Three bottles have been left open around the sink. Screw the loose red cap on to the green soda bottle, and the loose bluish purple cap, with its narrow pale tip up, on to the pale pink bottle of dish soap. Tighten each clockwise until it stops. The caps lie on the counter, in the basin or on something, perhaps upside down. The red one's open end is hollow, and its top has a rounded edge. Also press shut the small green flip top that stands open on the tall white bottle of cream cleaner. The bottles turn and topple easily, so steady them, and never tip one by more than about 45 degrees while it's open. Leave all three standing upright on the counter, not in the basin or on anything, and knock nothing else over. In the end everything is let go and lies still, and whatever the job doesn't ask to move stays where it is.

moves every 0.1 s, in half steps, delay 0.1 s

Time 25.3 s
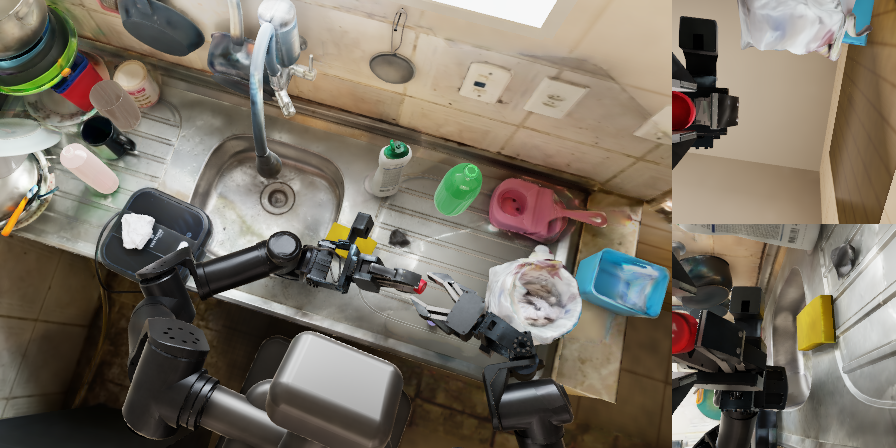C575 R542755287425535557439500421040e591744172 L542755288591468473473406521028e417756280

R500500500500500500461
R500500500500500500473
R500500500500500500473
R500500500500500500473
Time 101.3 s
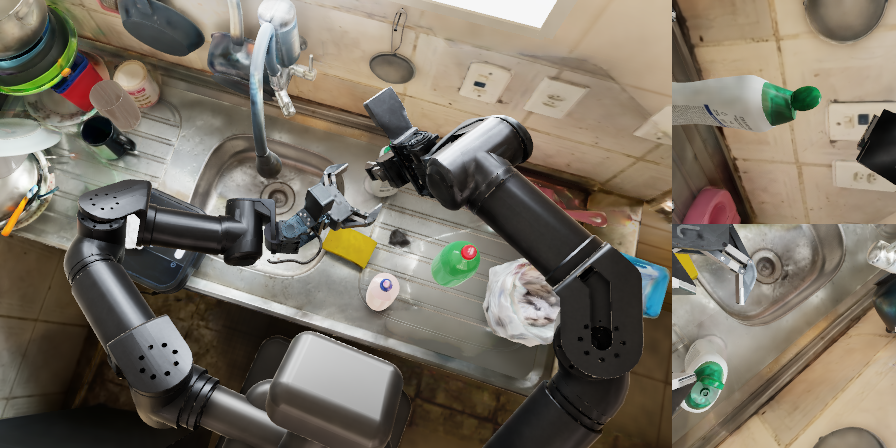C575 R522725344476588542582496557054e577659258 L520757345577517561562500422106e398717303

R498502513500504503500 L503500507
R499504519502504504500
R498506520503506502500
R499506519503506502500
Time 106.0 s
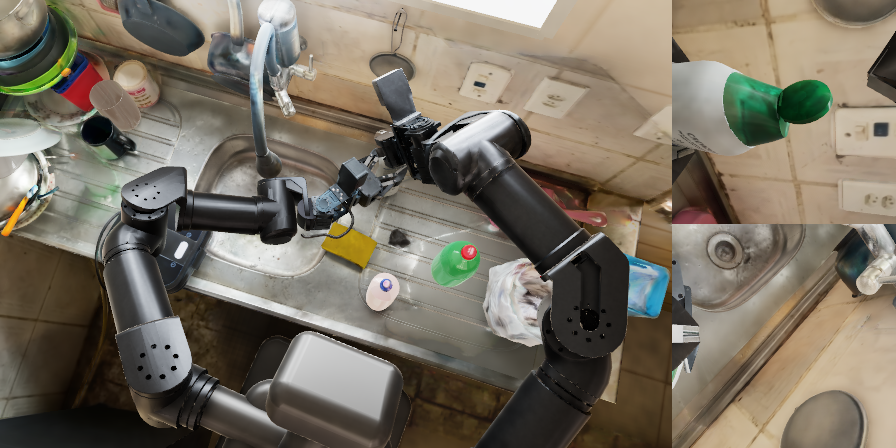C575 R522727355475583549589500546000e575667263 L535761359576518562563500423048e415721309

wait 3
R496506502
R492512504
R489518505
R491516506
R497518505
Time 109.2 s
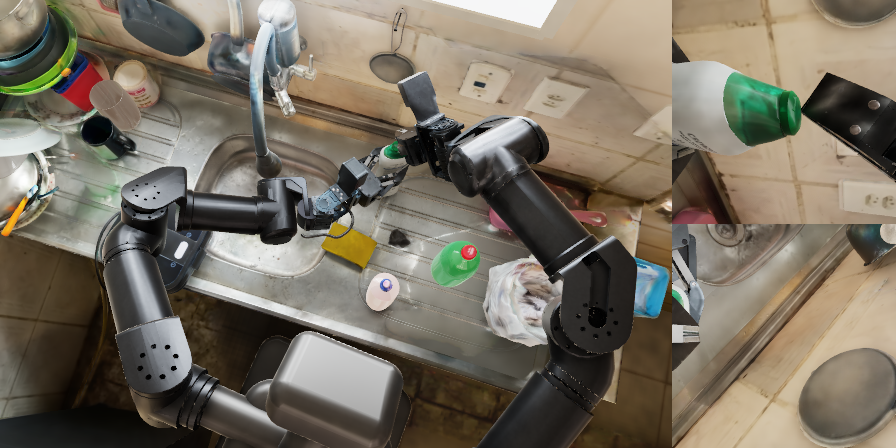C575 R533735360474582551589500546000e580673263 L535761359576518562563500423047e415721309

R502534490
R502540490495498497500
R504544488493498495500
R505548486492500497500
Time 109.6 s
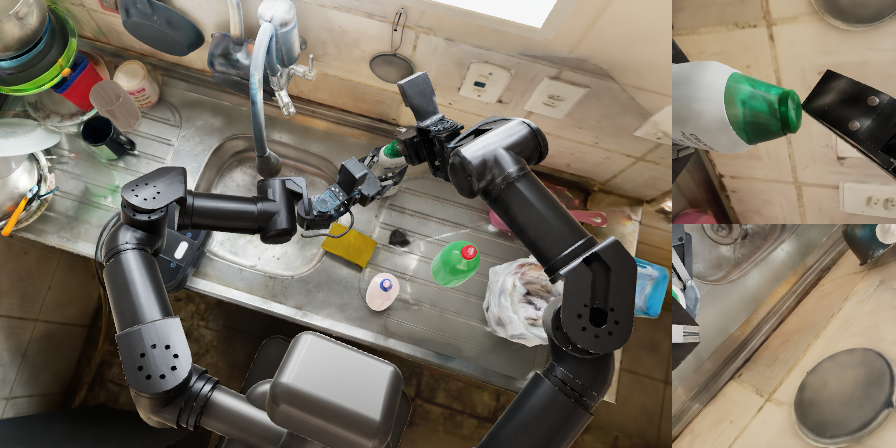C575 R532735361473581553589499546000e580674263 L535761359576518563564500423047e414721309

R500500500500500500500 L502498497
R500500500 L503498495
R501504498 L503500495
R500504497
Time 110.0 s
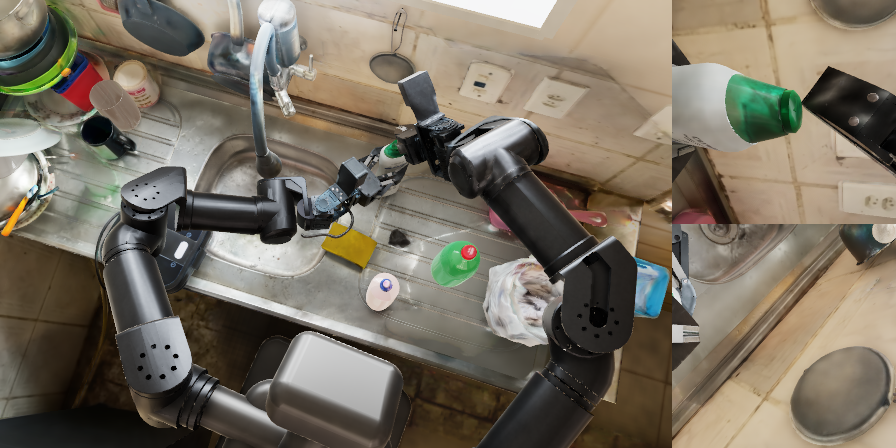C575 R532735362473580553589499546000e580674263 L535761359576518563564500423043e414721309

R502474494 L500500500500500500460
R502442490 L500500500500500500460
R505416493503500500540 L500500500498500499460
R506412495503500500540
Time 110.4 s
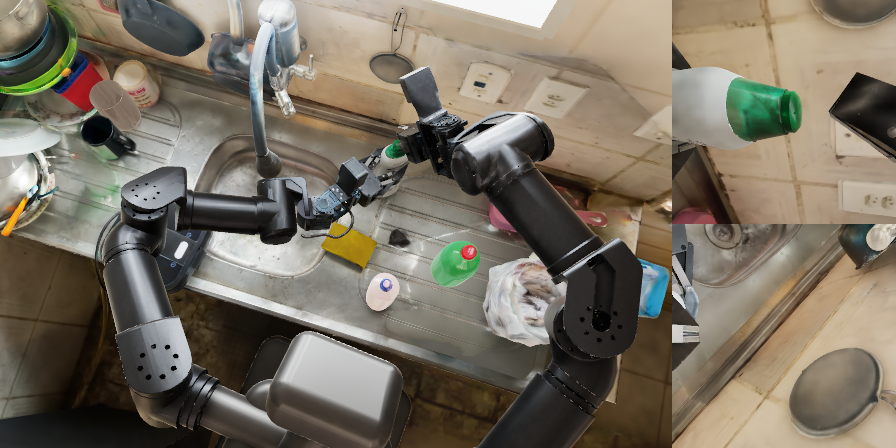C575 R533729360473581552589500546005e580671262 L535760359576518562563500423041e414721309

R506446499503502500533
R502476504503502500514
R500498500
hold
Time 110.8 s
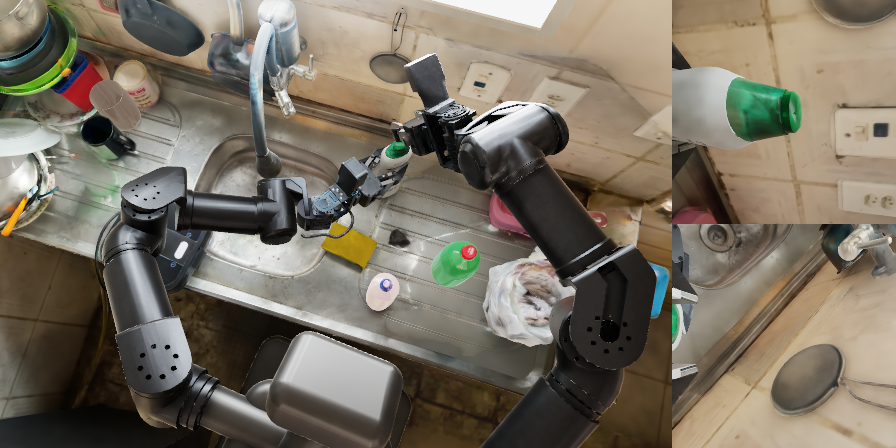C575 R533720359474581553589499545042e579666260 L535760359576518562563500423041e414721309

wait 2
L500500500500500500540
L500500500500500500540
L500502500502500501535
L500502500502500501515
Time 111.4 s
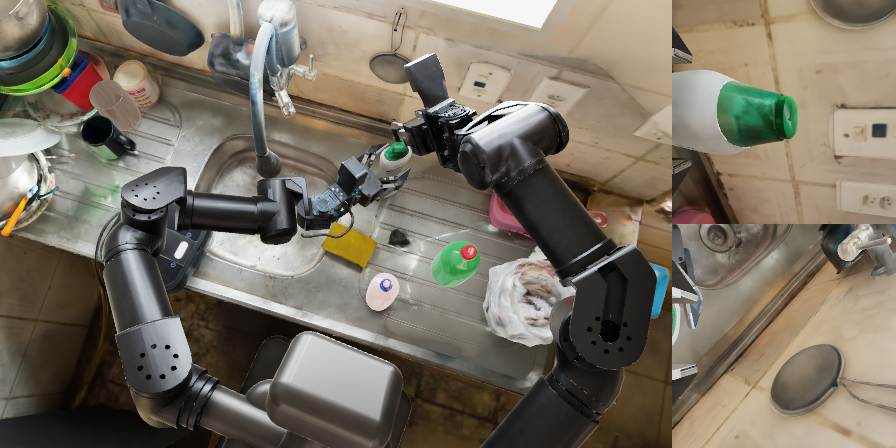C575 R533720359474581553589499545042e579666260 L535760359576517562563500423077e415721309

hold
hold
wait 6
L485498490e483496496
L452492464e452488485
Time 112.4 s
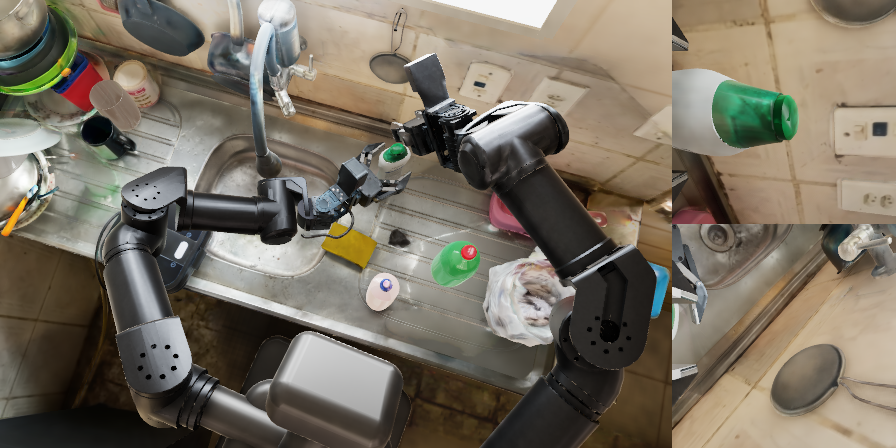C575 R533720359474581553589499545042e579666260 L535760358576517562563500423079e413721308

L429486441e427482475
L442488447e438484476
L475492473e472492488
L494496491
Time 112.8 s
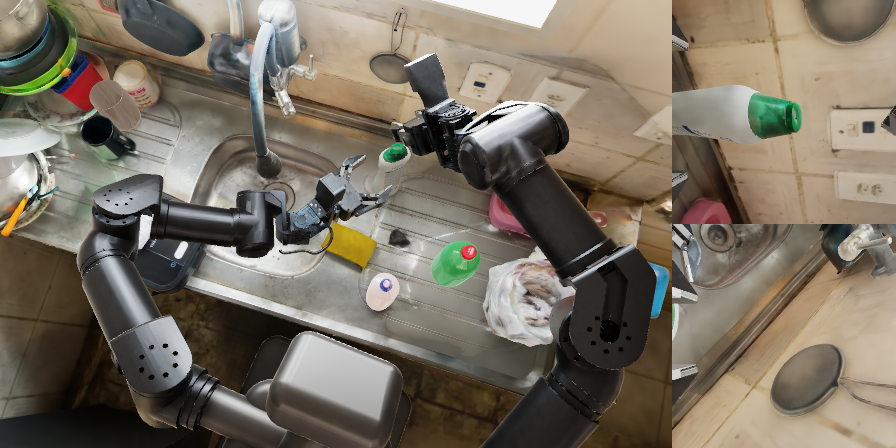C575 R533720359474581553589499545042e579666260 L524758350576517563563501423079e403718305

hold
hold
hold
hold
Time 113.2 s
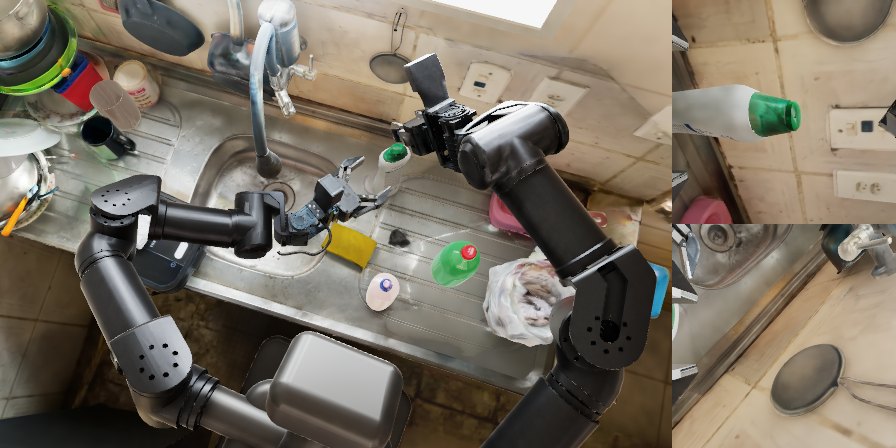C575 R533720359474581553589499545042e579666260 L524758349576517562563500423079e403718305

hold
hold
hold
hold
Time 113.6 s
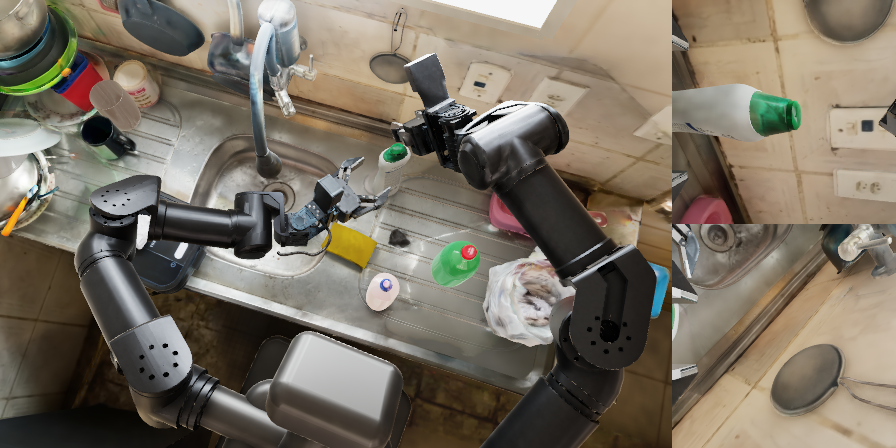C575 R533720359474581553589499545042e579666260 L524758349576517562563500423079e403718305

hold
hold
hold
hold
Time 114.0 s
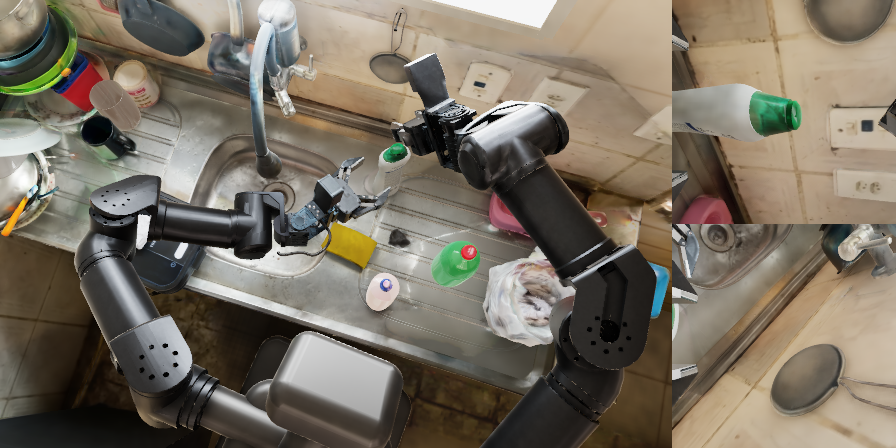C575 R533720359474581553589499545042e579666260 L524758349576517562563500423079e403718305

done
